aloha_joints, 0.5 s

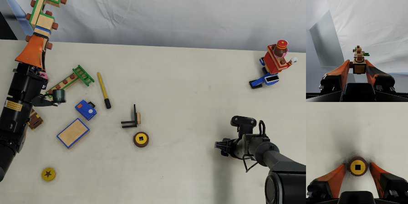R joints -7 106 -42 -3 19 10, 315 -306 18, 25 -3 -97, -13 -99 0, 69. L joints -4 76 -45 17 -49 92, 403 234 440, 90 -24 37, 43 25 -87, 42. Camera -17 -42 989, 46 2 -89, 4 -100 0
[-0.067, 1.329, -0.792, 0.298, -0.849, 1.604, 0.42, -0.125, 1.855, -0.736, -0.051, 0.323, 0.180, 0.69]

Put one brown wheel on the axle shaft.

[-0.067, 1.329, -0.792, 0.298, -0.849, 1.604, 0.00, -0.125, 1.862, -0.736, -0.051, 0.315, 0.180, 0.66]
